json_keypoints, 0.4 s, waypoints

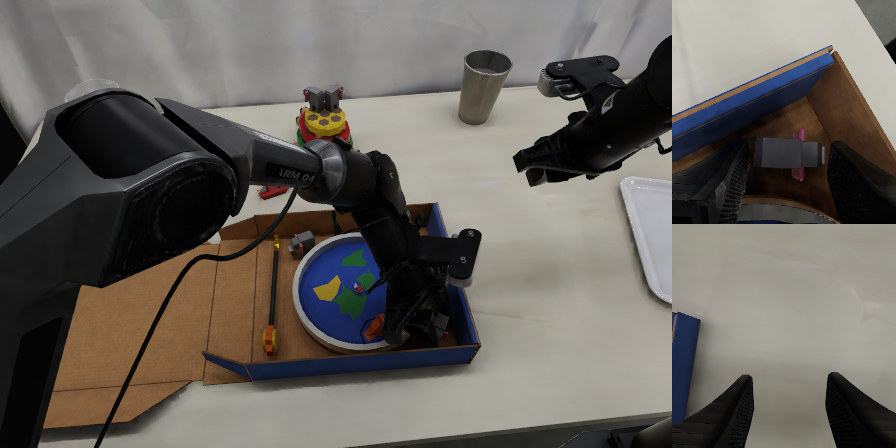R 318 -266 165, 41 5 -91, 13 -99 0, 41. L 182 -103 38, -37 -40 -84, -85 51 13, 45. Camera -49 37 548, 63 -4 -78, -9 -100 -2
{"right": {"points": [269.6, -272.6, 274.1, 314.5, -236.2, 164.7, 322.4, -296.4, 164.7]}, "left": {"points": [226.7, -55.3, 139.0, 154.6, -86.8, 42.8, 210.0, -119.9, 34.1]}}

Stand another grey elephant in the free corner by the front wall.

{"right": {"points": [269.7, -272.7, 274.1, 314.3, -235.9, 164.6, 322.3, -296.9, 164.6]}, "left": {"points": [230.8, -52.7, 186.5, 159.3, -85.4, 90.2, 215.0, -117.7, 81.7]}}
